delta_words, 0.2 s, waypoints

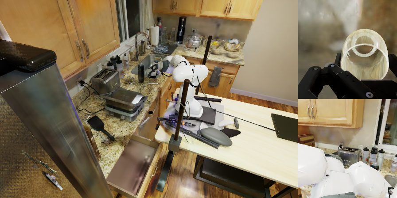R 34 1107 1645, -15 98 12, 92 19 -36, 74. Camera 964, 0 64 77, 100 0 0

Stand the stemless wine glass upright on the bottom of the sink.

R right 0 tipaway 0 open 11
